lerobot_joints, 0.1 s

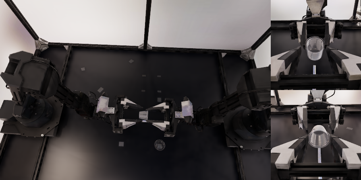R joints 0 26 57 1 -81 -1, 2 -27 108, 0 100 -1, 100 0 0, 40. L joints 0 27 53 -1 -80 0, 5 10 111, 1 -100 0, -100 -1 0, 48. Camera -202 17 782, 42 2 -91, 6 -100 0
{"right_j1.pos": 0.4, "right_j2.pos": 25.8, "right_j3.pos": 56.5, "right_j4.pos": 1.1, "right_j5.pos": -81.5, "right_j6.pos": -0.5, "right_grip.pos": 66, "left_j1.pos": -0.5, "left_j2.pos": 27.0, "left_j3.pos": 53.0, "left_j4.pos": -0.8, "left_j5.pos": -79.8, "left_j6.pos": 0.3, "left_grip.pos": 80}

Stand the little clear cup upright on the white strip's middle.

{"right_j1.pos": 0.4, "right_j2.pos": 25.8, "right_j3.pos": 56.5, "right_j4.pos": 1.1, "right_j5.pos": -81.5, "right_j6.pos": -0.5, "right_grip.pos": 54, "left_j1.pos": -0.8, "left_j2.pos": 27.1, "left_j3.pos": 53.5, "left_j4.pos": -0.9, "left_j5.pos": -80.1, "left_j6.pos": 0.4, "left_grip.pos": 82}
